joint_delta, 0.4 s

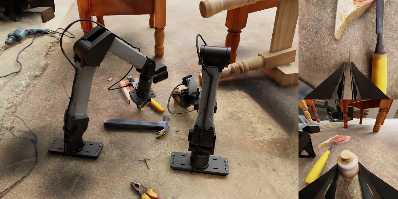R joints -4 113 25 68 -53 -17, 361 -122 59, 61 76 -21, 78 -63 -1, 42. L joints -42 110 70 -48 -19 -81, 290 42 23, 23 22 -95, 64 -77 -2, 15. Camera -617 -170 697, 81 15 -57, 17 -98 -1

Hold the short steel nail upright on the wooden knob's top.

R500500500500500500458 L488512479545452471499
